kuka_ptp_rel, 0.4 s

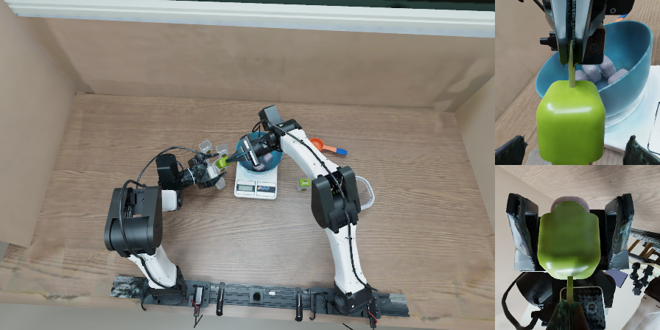R joints 28 135 115 -49 -69 82, 383 115 176, -29 90 -33, -78 -42 -47, 3. L joints 7 107 36 45 60 50, 394 152 122, 56 -80 -22, -78 -42 -46, 60. Camera -18 32 928, 46 3 -89, 5 -100 0

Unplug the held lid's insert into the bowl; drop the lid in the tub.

R: PTP_REL {A1 0.00, A2 0.00, A3 0.00, A4 -0.10, A5 0.03, A6 0.11}
R: GRIP(0.0)
L: PTP_REL {A1 0.00, A2 0.03, A3 0.07, A4 0.09, A5 -0.01, A6 0.02}
L: GRIP(0.0)
